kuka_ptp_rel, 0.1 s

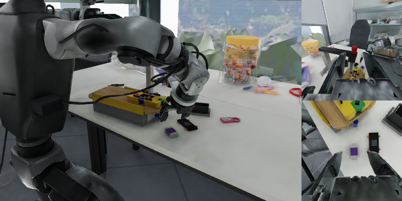R joints -8 -97 27 -2 48 4 51, 218 -263 54, 22 46 -86, 89 -46 -1, 60. L joints -55 67 -26 -44 -93 21 5, 240 -30 302, 38 -93 1, -93 -38 2, 41. Camera -289 -607 359, 71 59 -38, 64 -77 0

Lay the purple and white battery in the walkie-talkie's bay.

R: PTP_REL {A1 0.12, A2 -0.12, A3 0.00, A4 0.08, A5 0.01, A6 -0.09, A7 -0.07}
R: GRIP(59.1)
L: GRIP(42.2)
